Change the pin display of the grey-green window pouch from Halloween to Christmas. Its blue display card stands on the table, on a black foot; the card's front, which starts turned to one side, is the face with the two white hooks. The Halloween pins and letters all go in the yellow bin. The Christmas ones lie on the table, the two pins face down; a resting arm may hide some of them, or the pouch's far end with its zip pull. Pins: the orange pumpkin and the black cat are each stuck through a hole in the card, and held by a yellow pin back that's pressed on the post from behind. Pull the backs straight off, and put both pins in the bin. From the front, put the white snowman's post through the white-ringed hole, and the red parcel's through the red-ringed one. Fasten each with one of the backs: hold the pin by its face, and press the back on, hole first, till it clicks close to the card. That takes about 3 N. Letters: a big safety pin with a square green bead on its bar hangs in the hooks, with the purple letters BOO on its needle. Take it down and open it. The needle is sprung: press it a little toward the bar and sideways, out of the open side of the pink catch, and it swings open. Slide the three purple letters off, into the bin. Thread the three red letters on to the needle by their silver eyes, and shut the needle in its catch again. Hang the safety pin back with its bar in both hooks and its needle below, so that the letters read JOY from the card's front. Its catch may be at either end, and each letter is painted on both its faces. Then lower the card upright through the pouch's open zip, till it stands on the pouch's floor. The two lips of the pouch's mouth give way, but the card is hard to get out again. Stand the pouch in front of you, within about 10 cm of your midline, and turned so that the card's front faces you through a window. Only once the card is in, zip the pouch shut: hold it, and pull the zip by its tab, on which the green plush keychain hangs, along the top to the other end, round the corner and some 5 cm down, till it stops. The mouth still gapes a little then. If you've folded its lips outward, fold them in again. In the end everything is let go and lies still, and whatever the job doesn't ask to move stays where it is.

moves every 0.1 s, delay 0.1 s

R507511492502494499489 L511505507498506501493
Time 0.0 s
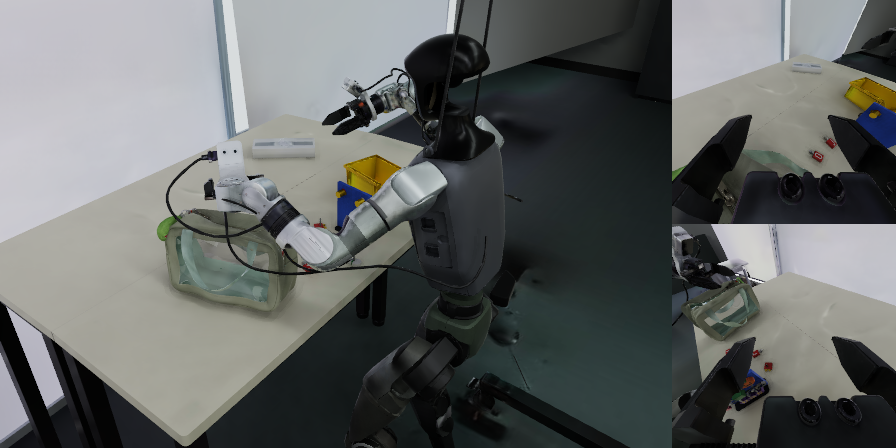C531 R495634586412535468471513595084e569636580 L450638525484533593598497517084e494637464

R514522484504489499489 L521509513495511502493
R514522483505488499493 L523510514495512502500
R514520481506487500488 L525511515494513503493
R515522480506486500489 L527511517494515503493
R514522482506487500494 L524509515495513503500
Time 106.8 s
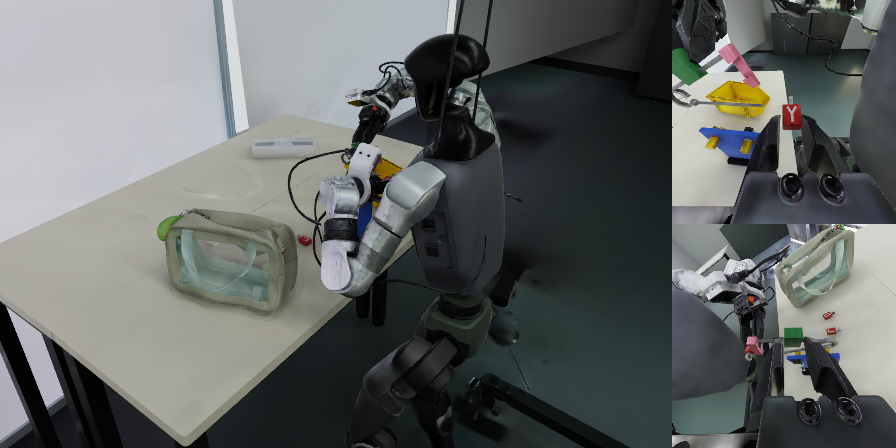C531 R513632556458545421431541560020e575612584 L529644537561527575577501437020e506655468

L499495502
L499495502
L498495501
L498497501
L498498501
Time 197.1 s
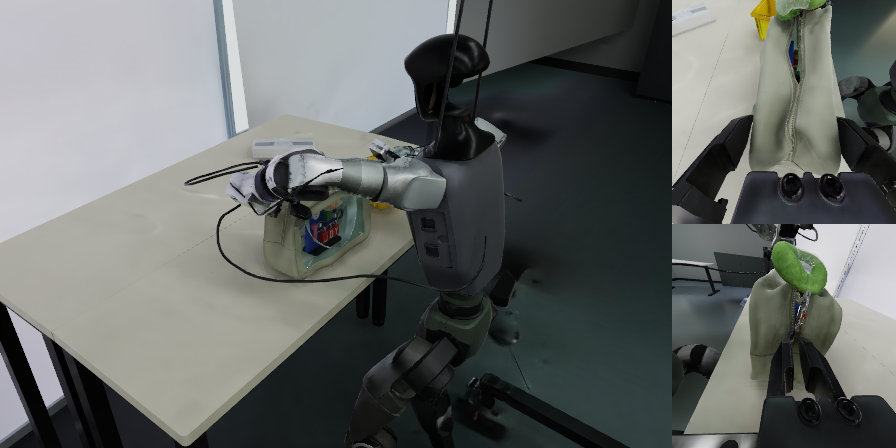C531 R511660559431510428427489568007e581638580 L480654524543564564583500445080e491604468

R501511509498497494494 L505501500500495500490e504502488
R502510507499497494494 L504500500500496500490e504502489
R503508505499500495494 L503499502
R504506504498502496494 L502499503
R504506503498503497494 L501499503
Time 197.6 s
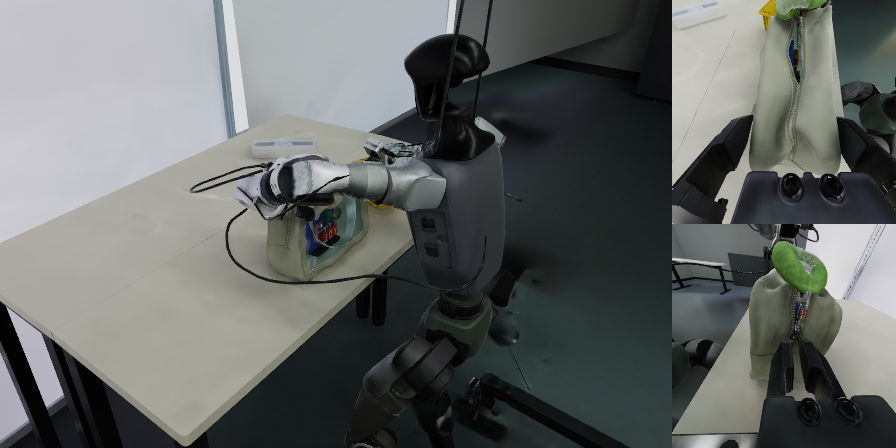C531 R509660560437510423422489562007e576639579 L481655523538564567587499451080e493604463

R504506503498502496494 L501499503
R504506504498502496494 L501499503
R504506503498502496494 L501499503
R504506503498502496494 L501499503
R504506503498502496494 L501499503
R504507504498502496494 L501499503
R504507504498502496494 L501499503
R504506503498502496494 L501499503
R502503502499501498494 L500499502
R500500500500500500494 L499500500
R500501501500500500514
R501502500500500500514
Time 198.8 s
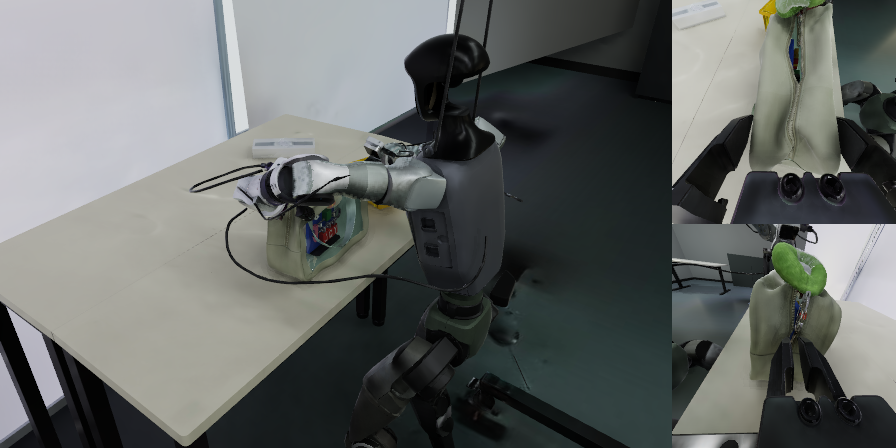C531 R509659560437509423423488562008e576639579 L481655523538564567587500451080e493604463

R502504500499501498510 L502500501
R503506497498500497500 L503499503
R504507497498499496500 L503499503
R504508497498499496500 L502500502
R503507497498499496500 L502500502
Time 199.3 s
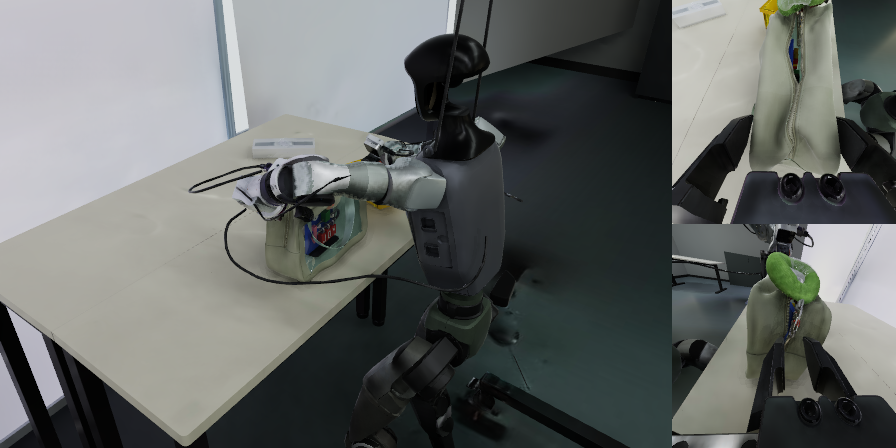C531 R508659561435509424424486563019e576639580 L481655523537564567587500452080e493604463

R511498508 L502499502500500500514
R519489519 L501500501
R515487518
R511478516499501501511 L499494500
R511472515499501501511 L499488500
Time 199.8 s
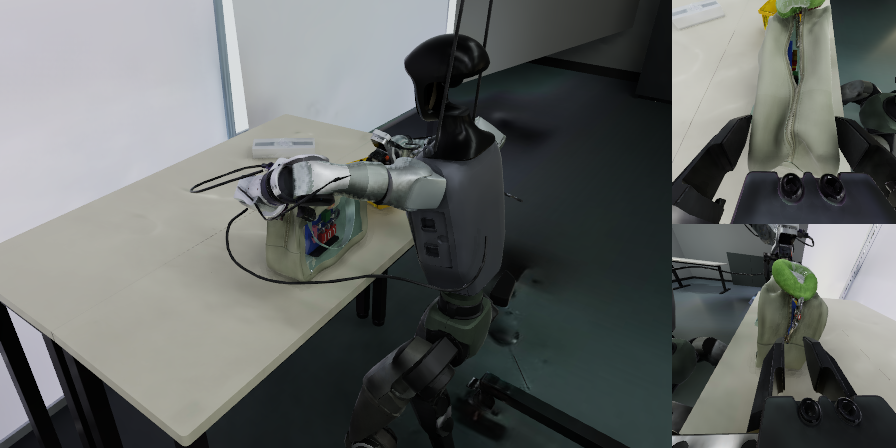C531 R514657566436510424423489563021e579636580 L481655523538564567587500451083e493604463

R514465517500501501507 L499484500
R507475508 L498479495
R502486503 L496477492
R499495500 L496481492
R500496501 L495487492
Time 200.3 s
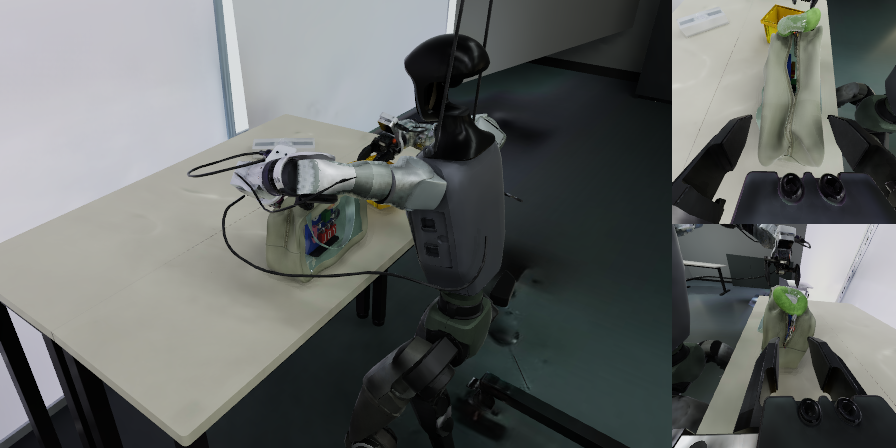C531 R517648570436510424423489563030e583631582 L481647522538564567587500451083e495602461

R500497502 L493490491
R500497502 L492490491
R500498501 L493492492
L494493493
L494493493
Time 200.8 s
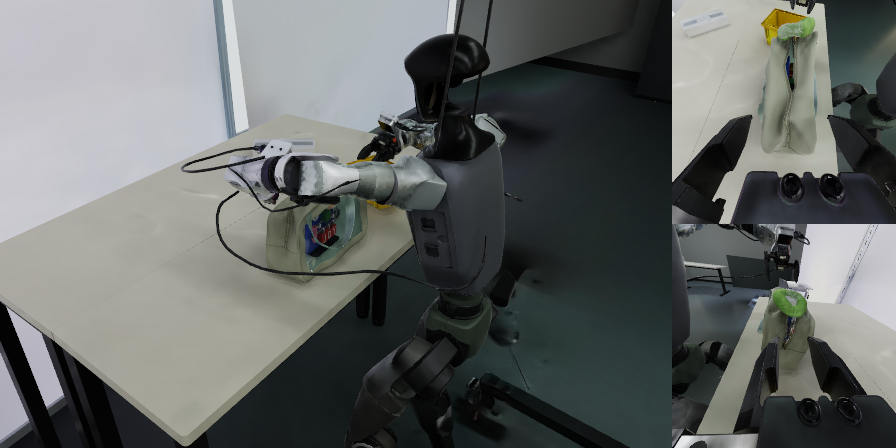C531 R517648570436510424423489563030e583630582 L479643518538564567587499451083e496601459

L494493493
L494493494
L495495495
L497497497
L498498499
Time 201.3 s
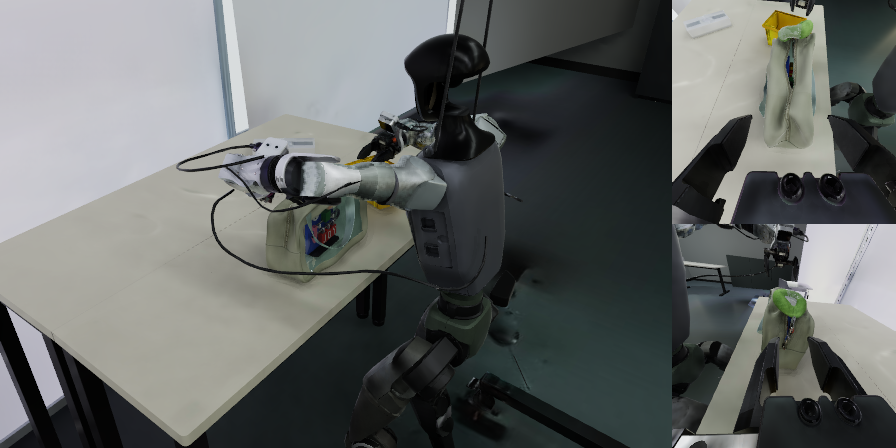C531 R517648570436510424424489563030e583630582 L477641516538564567587499451083e496601458

L498498500
L498499500
L498499500
hold
hold
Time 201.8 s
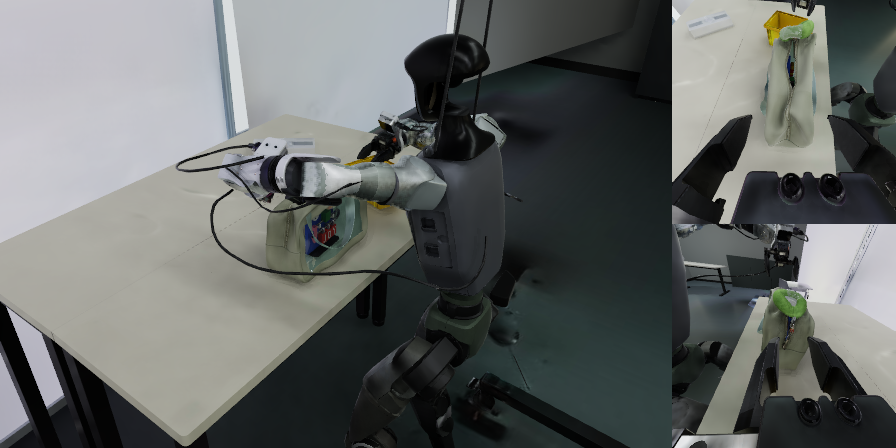C531 R517647570436510424423489563030e583630582 L477641515537564567587500452083e496601458

hold
hold
hold
hold
hold
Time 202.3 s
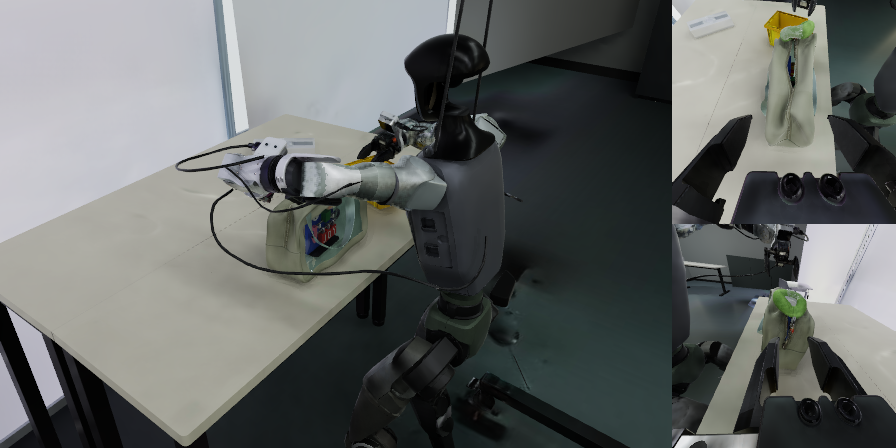C531 R517647570436510424424489563030e583630582 L477641515537564567588500452083e496601458

hold
hold
hold
hold
hold
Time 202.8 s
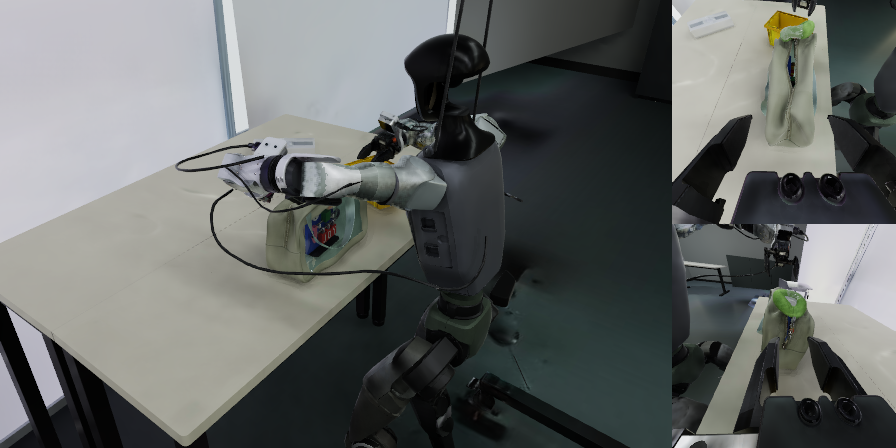C531 R517647570436510424424489563030e583630582 L477641515537564567588500452083e496601458

done
